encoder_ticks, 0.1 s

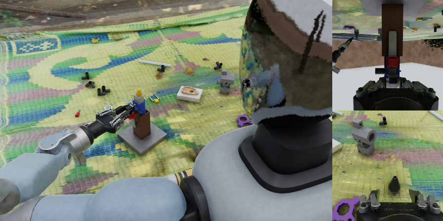R joints -18 10 -30 100 94 -26 21, 561 -443 61, 68 0 -73, 0 -100 -1, 62. L joints -7 -28 65 -82 99 30 -41, 564 127 181, 44 -90 1, 90 44 1, 24. Camera -243 272 883, 71 -24 -66, -32 -95 0
1839,2159,1710,3185,3123,1756,2288,62,1963,1725,2793,1115,3178,2389,1585,24

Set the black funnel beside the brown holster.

1838,2159,1708,3184,3123,1755,2289,63,1963,1725,2793,1115,3178,2389,1585,24
